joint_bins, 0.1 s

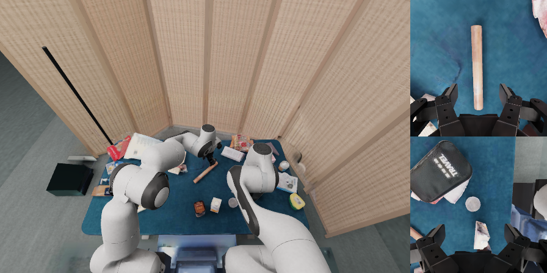R joints -1 -41 0 -155 -1 112 45, 321 -257 311, -2 -1 -100, -100 0 2, 85. L joints -11 27 -20 -104 11 129 -33, 560 -70 158, -1 -1 -100, -74 -67 2, 59. Camera -40 -28 1160, 63 -2 -78, -1 -100 2

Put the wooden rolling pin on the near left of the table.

128 128 128 128 128 128 128 255 126 131 129 129 130 130 126 177
